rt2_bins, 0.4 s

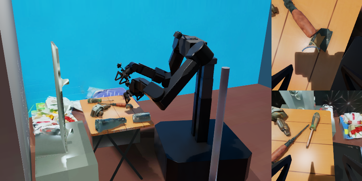R 484 -270 148, 74 22 -64, 28 -96 0, 99. L 399 -35 72, 16 -33 -93, -87 -50 3, 92. Camera 591 1778 817, -11 -93 -34, -99 12 0

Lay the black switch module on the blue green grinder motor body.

0 128 128 128 128 128 128 3 130 118 124 130 129 110 17
